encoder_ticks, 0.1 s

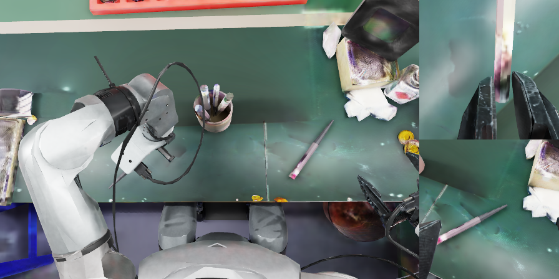R joints 28 -39 -70 -48 35 67 67, 164 -276 192, 74 32 -59, 40 -92 0, 82. L joints -111 37 -123 7 44 -67 -20, 225 132 58, -13 22 -97, 71 70 7, 11. Camera 156 -9 701, 12 4 -99, -1 -100 -4
2370,1602,1249,1504,2444,2815,2812,82,783,2469,643,2124,2551,1287,1821,11

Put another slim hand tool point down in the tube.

2370,1602,1249,1504,2444,2815,2812,82,780,2470,648,2128,2550,1282,1825,0
